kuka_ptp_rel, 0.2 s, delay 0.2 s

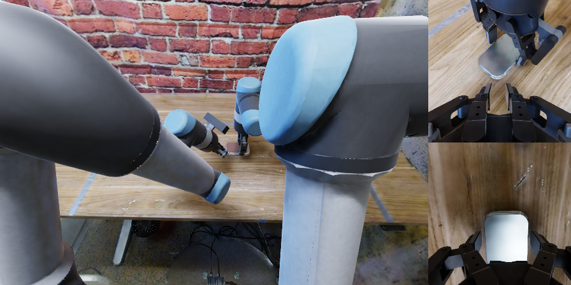R joints -177 -59 103 -134 -90 93, 594 -76 26, 1 0 -100, -100 0 -1, 68. L joints -214 -64 127 -187 -98 11, 538 7 66, 38 -42 -82, -74 -67 0, 20. Camera 22 24 653, 69 1 -73, 1 -100 -1

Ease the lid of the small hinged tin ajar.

R: PTP_REL {A1 -0.04, A2 0.52, A3 -2.09, A4 4.00, A5 0.09, A6 -0.20}
R: GRIP(45.2)
L: PTP_REL {A1 0.04, A2 0.43, A3 -0.30, A4 0.05, A5 -0.14, A6 -0.17}
L: GRIP(0.2)
